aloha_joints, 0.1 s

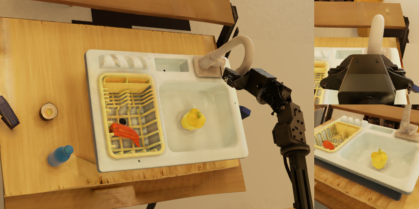R joints -11 -4 9 14 41 -20, 393 -51 219, 70 3 -71, 4 -100 0, 40. Camera 130 503 829, 26 -48 -83, -12 -87 47
[-0.194, -0.062, 0.153, 0.238, 0.718, -0.357, 0.71]

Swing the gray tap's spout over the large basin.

[-0.182, -0.069, 0.160, 0.234, 0.712, -0.351, 0.71]
